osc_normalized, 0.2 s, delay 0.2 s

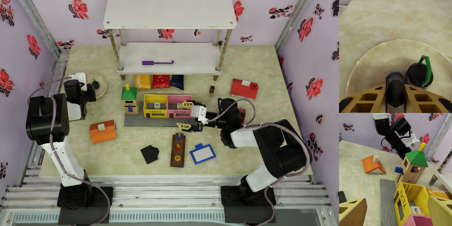R 268 -54 163, 21 97 -9, 92 -17 36, 60. L 479 367 50, 86 6 -51, 9 -100 3, 16. Camera -166 -4 952, 49 -1 -87, -1 -100 0

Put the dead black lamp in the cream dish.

[0.000, 0.000, 0.000, 0.000, 0.000, 0.000, -0.29, 0.002, 0.001, 0.002, 0.000, 0.000, 0.000, 1.00]
